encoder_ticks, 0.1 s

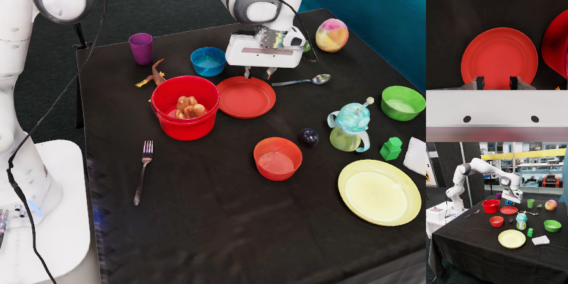R joints 7 28 -6 -88 4 106 -37, 652 35 105, -19 1 -98, -98 11 19, 39. Camera 287 -694 704, 21 65 -73, 95 -31 0
2132,2368,1983,1048,2095,3259,1625,39

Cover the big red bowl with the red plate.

2117,2473,1988,1212,2107,3183,1629,35
